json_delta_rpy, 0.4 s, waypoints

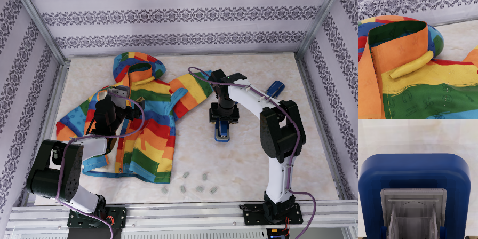R 346 -159 54, -1 -1 -100, -7 -100 1, 56. L 419 202 139, 92 -30 -27, -31 -95 0, 86. Camera -150 8 953, 49 1 -87, -2 -100 -1

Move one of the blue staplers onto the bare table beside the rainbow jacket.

{"right": {"position": {"x": 0.7, "y": -16.0, "z": 0.8}, "rotation": {"roll": -0.1, "pitch": -0.1, "yaw": -14.7}, "grip": 0.42}, "left": {"position": {"x": 1.2, "y": -67.4, "z": -5.4}, "rotation": {"roll": 0.0, "pitch": 0.2, "yaw": -13.9}, "grip": 0.89}}
